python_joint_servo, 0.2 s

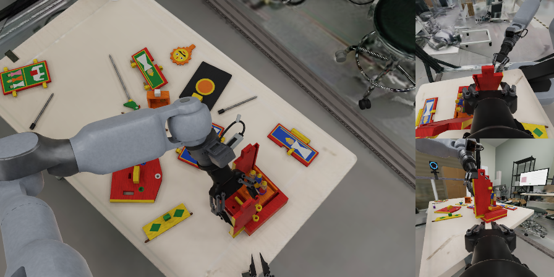R joints -59 64 -23 85 17 13 -12, 378 114 43, 55 81 -21, 83 -56 -1, 20. L joints 39 -31 5 -91 -12 8 70, 410 198 130, 0 -64 -77, -100 2 -2, 80. Camera 106 -6 1335, 28 31 -91, 74 -67 0
right.servo_j([-1.036, 1.116, -0.405, 1.478, 0.292, 0.223, -0.202])
right.gripper.move(0.020)
left.servo_j([0.672, -0.545, 0.085, -1.595, -0.210, 0.136, 1.218])
left.gripper.move(0.080)

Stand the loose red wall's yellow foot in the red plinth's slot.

right.gripper.move(0.019)
left.servo_j([0.668, -0.551, 0.086, -1.590, -0.200, 0.139, 1.209])
left.gripper.move(0.065)
